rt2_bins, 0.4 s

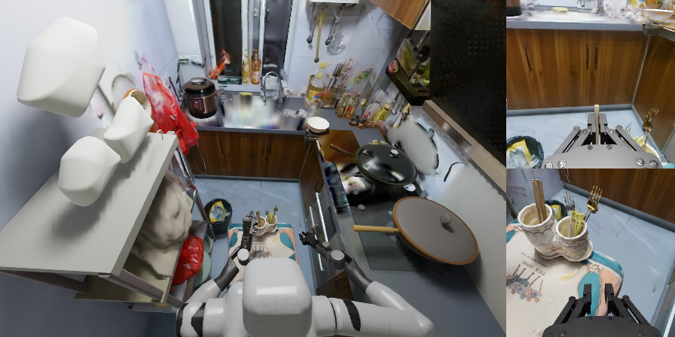R 415 -273 239, 73 43 -53, 51 -86 1, 17. L 512 30 326, 98 -17 -7, -17 -98 5, 4. Camera -45 64 1351, 66 -4 -75, -2 -100 3

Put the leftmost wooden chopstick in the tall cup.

0 128 128 128 128 128 128 192 159 89 161 130 92 116 255
